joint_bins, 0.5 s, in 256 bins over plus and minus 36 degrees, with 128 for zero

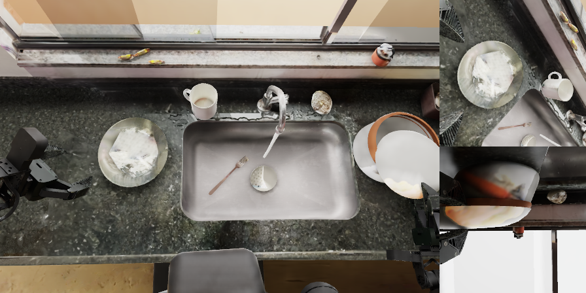R joints 54 -33 -55 -94 37 -41 -17, 305 -613 228, 100 0 1, -1 0 100, 32. L joints 76 85 120 -129 96 85 -21, 353 315 343, 42 -38 -82, -67 -74 -1, 95. Camera 151 4 1118, 30 -4 -95, -2 -100 3

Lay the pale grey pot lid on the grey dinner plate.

138 135 115 113 116 127 139 0 128 128 128 128 128 128 128 254
